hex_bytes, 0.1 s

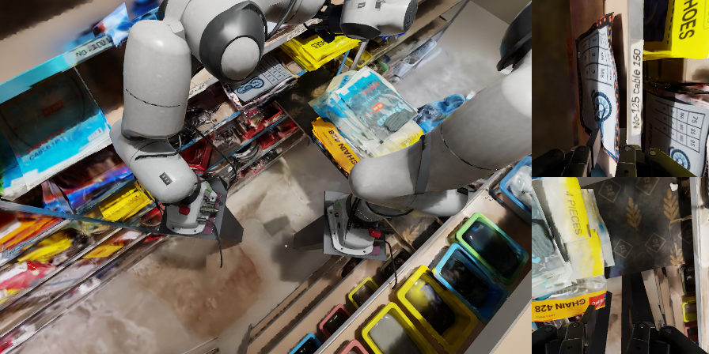R 756 628 398, -22 97 -10, 40 0 -92, 39. L 168 558 779, -52 53 66, 32 85 -42, 24. Camera 887, 1 94 33, 100 -1 0

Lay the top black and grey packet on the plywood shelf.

done
